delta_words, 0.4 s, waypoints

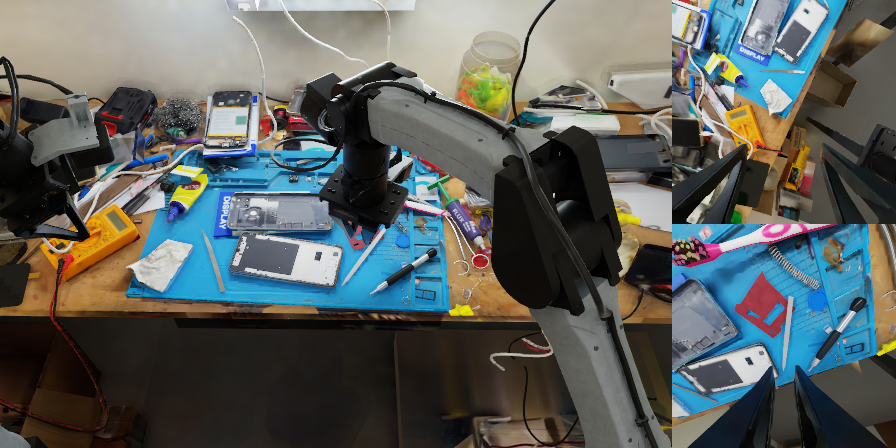R 32 632 489, -1 100 2, 88 2 -47, 23. L -316 510 434, 32 94 13, 41 -1 -91, 77. Camera 703, 0 78 62, 100 1 0

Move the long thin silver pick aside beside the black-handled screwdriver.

R down 12 near 5 tipnear 2 tipright 1 close 1 L tipaway 0 open 1
